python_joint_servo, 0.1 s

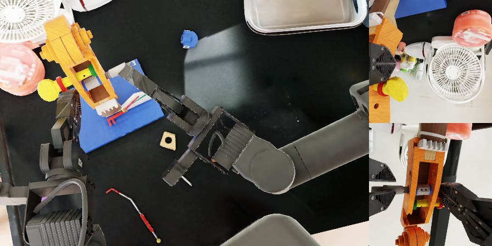R joints -35 -44 94 -121 54 61 -25, 439 -9 200, 86 47 22, -26 3 97, 16. L joints 16 21 -16 -141 108 -9 43, 447 101 198, 87 -37 -34, 36 0 93, 1. Camera 190 1 928, 16 -8 -98, -46 -89 0
right.servo_j([-0.609, -0.768, 1.641, -2.104, 0.951, 1.060, -0.441])
right.gripper.move(0.016)
left.servo_j([0.282, 0.363, -0.282, -2.456, 1.890, -0.155, 0.746])
left.gripper.move(0.001)

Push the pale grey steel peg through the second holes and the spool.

right.gripper.move(0.000)
left.servo_j([0.277, 0.372, -0.289, -2.454, 1.891, -0.162, 0.742])
left.gripper.move(0.000)
